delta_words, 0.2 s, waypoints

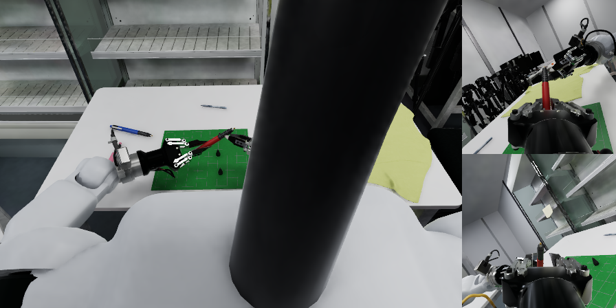R -14 552 605, -88 -6 46, 36 54 76, 34. L -84 585 610, 91 5 41, 35 43 -83, 15. Camera 688, -2 71 70, 100 3 0

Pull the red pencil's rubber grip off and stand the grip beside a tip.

R left 14 up 3 away 6 ccw 1 close 13 L tipaway 0 close 15
